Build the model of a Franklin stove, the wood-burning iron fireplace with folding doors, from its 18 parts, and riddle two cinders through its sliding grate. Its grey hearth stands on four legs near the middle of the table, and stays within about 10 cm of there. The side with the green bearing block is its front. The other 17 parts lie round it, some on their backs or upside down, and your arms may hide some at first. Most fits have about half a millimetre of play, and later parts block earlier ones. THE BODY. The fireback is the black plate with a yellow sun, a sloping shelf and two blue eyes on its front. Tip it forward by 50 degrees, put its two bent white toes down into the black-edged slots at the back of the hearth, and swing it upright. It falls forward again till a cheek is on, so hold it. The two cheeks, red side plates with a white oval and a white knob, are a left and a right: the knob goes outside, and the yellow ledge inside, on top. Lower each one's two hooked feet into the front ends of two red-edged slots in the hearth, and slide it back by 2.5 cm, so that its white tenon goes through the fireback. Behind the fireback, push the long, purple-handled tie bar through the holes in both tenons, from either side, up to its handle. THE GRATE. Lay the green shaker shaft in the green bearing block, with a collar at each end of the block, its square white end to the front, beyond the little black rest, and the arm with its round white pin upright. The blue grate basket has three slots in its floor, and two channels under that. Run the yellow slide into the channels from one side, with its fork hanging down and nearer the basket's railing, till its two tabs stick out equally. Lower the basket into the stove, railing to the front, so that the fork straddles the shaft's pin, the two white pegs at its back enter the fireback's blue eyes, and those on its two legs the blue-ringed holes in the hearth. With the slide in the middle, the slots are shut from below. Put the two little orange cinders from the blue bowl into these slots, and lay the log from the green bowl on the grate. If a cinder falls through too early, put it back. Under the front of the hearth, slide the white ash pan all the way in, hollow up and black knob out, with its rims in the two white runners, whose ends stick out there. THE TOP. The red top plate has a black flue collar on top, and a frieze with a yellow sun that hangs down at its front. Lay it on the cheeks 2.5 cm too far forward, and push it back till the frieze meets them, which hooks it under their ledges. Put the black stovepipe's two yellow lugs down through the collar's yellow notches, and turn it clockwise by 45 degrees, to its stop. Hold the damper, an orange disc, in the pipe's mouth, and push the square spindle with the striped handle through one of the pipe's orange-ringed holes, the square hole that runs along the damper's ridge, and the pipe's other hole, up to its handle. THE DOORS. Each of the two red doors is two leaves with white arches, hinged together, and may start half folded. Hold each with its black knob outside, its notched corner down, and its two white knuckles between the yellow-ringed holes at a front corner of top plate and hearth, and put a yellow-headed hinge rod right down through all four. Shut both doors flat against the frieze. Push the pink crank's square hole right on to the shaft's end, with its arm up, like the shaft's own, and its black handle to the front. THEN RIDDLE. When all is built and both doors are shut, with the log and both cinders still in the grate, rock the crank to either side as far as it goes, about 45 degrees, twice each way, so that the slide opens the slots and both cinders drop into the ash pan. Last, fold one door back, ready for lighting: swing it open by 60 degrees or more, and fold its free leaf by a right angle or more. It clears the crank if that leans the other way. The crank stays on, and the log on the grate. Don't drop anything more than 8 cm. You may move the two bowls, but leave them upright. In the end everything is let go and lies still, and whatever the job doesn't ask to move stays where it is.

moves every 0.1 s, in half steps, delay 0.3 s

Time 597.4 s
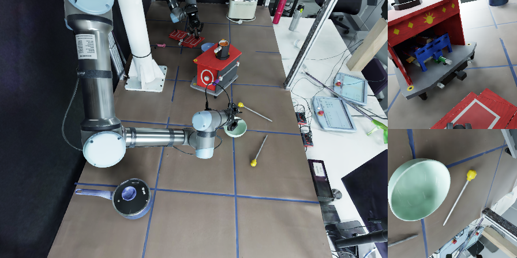C555 R559705417566554551500431572030 L506717608518557420403522494016

L500496476497510488490
L499496466497516482490
L499494460496518478490
L498494456496520474490
L498494454496520474490
L500494452498520472490
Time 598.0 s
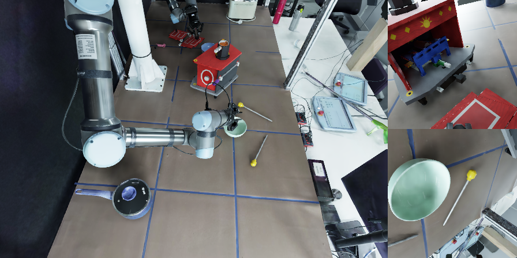C555 R559705417566554551500431572030 L505717605517555418403526497016

L500494452498520470490
L502494452500520470490
L502494452499520468490
L502494452501520468490
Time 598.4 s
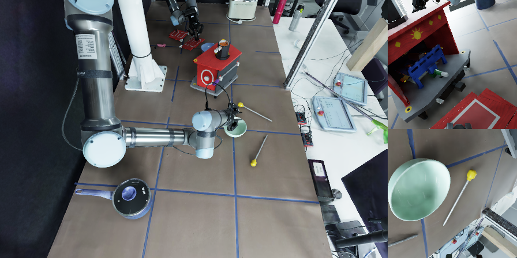C555 R559705417566554551500431572030 L505716599516552416407536504016

L502496452501520468490
L502496452503520466490
L502496452505520465490
L504496453507520465490
